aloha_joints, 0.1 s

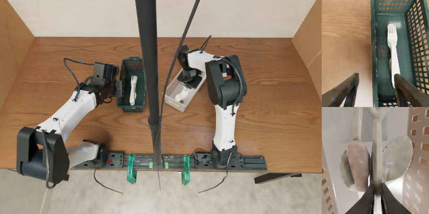R joints 21 117 80 -50 9 53, 373 -150 31, 11 -13 -98, -57 -82 4, 9. L joints -14 64 40 -27 -3 -10, 300 194 134, 62 -7 -78, -4 -100 5, 47. Camera -182 -16 838, 48 1 -88, 1 -100 -1
[-0.236, 1.118, 0.699, -0.468, -0.061, -0.174, 0.51, 0.368, 2.047, 1.404, -0.870, 0.150, 0.933, 0.10]

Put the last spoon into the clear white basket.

[-0.225, 1.105, 0.693, -0.470, -0.056, -0.171, 0.52, 0.376, 2.045, 1.414, -0.862, 0.119, 0.925, 0.00]
